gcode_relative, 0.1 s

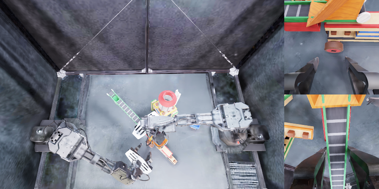R 28 31 142, 16 16 -97, -71 70 -1, 31. L -84 19 61, 63 -28 -72, -64 -71 -28, 55. Camera -188 18 1056, 40 2 -92, 0 -100 -2

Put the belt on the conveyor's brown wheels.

T1 G91 G1 X0.0 Y0.0 Z0.0 A0.0 B0.0 C0.0 S0.0
T2 G91 G1 X0.2 Y-2.4 Z-2.6 A0.3 B0.0 C-0.7 S55.4
